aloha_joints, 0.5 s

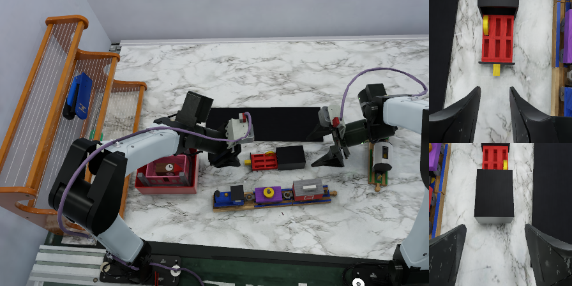R joints 6 110 65 -43 -66 -93, 315 -125 49, -10 92 -39, 99 13 4, 75. L joints -25 94 52 -15 40 46, 294 74 52, 12 -75 -65, -99 -15 -1, 35. Camera -128 5 865, 49 14 -86, 8 -99 -12
[-0.431, 1.646, 0.915, -0.269, 0.696, 0.801, 0.41, 0.102, 1.918, 1.133, -0.754, -1.158, -1.616, 0.88]

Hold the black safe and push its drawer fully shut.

[-0.431, 1.646, 0.912, -0.281, 0.716, 0.805, 0.40, 0.102, 1.917, 1.142, -0.775, -1.199, -1.608, 0.90]
